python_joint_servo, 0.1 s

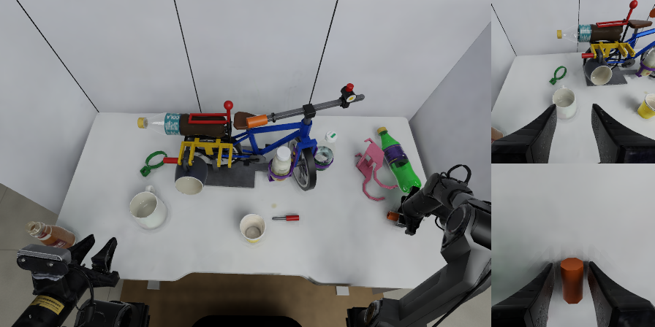R joints -27 112 -59 -1 41 82, 287 -464 19, 0 -1 -100, -94 33 0, 38. L joints -8 9 -34 1 58 -1, 128 292 292, 86 -11 -49, -12 -99 1, 40. Camera 1 -6 850, 49 2 -87, 3 -100 -1
right.servo_j([-0.476, 1.961, -1.027, -0.019, 0.709, 1.432])
right.gripper.move(0.038)
left.servo_j([-0.136, 0.161, -0.601, 0.010, 1.004, -0.014])
left.gripper.move(0.040)

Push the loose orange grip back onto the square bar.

right.servo_j([-0.474, 1.962, -1.024, -0.032, 0.707, 1.428])
right.gripper.move(0.036)
